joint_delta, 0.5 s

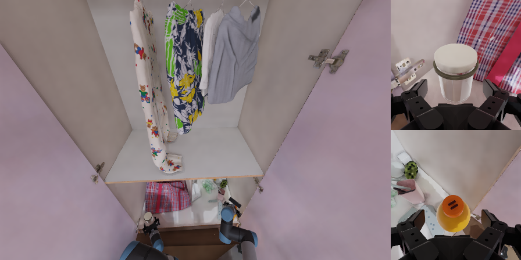R joints -198 -83 107 -148 -106 22, 616 -385 317, 43 -43 -80, -71 -70 0, 85. L joints -199 -42 123 -223 -45 -28, 647 350 64, 76 48 -43, 53 -85 -1, 85. Camera 174 -32 1463, 80 -6 -60, -6 -100 1

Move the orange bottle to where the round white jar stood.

R514458495551493511499 L470439551524522475501
